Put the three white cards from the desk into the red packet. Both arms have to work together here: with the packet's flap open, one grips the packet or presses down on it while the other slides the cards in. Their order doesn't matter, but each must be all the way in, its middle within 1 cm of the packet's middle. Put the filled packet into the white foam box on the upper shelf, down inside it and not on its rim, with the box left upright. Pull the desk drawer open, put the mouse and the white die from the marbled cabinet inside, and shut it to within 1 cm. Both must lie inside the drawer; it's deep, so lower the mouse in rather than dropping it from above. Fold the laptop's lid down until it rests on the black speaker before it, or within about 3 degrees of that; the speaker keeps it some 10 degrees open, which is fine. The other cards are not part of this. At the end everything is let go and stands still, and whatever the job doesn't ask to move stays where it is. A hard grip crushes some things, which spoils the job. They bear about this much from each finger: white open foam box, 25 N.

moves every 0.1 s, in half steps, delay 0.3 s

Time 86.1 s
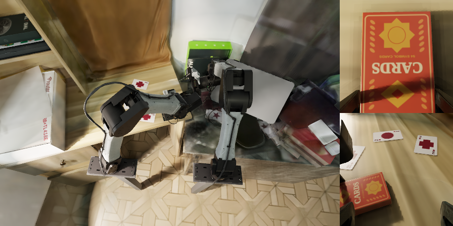C563 R513694384407536497497502600080 L502711361482585549594501533063

L500500500500500500494
L494472501497502499494
L489442505497504499504
L491432505
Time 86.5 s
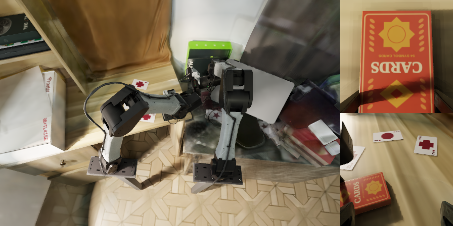C563 R513694384407536497497502600080 L502711361482585549594501533063

L506434513496518490500
L517442516493532488500
L514452515487544489500
L511462510483550492500
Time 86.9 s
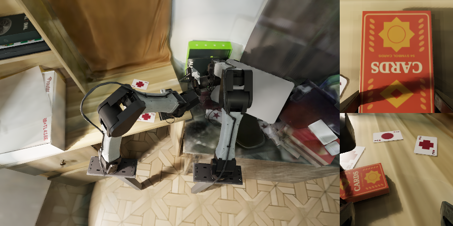C563 R513694384407536497497502600080 L498708360478586546595507531063

L504472502480554494500
L499478498479556496500
L499480498478556495500
L502480499480556494500
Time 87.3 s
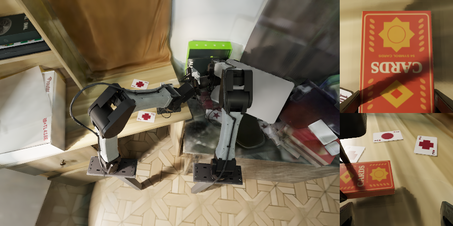C563 R513694384407536497497502600080 L497704363489590541599507512063

L500478500480558494500
L501478497480558494500
L499476498480558494500
L504472502480558491500
